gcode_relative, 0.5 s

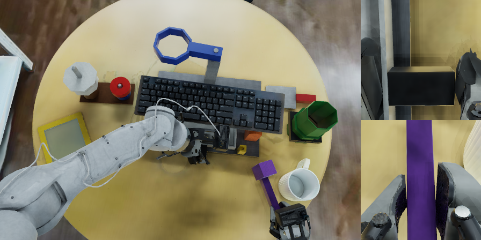R 284 -245 59, 75 34 -57, 41 -91 0, 22. L 420 -29 29, 3 -57 -82, -100 -5 0, 53. Camera 221 22 918, 31 5 -95, 16 -99 0

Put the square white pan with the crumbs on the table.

T1 G91 G1 X0.0 Y0.0 Z0.0 A0.0 B0.0 C0.0 S0.0
T2 G91 G1 X-60.9 Y0.0 Z8.0 A-0.3 B-0.4 C-0.5 S11.3
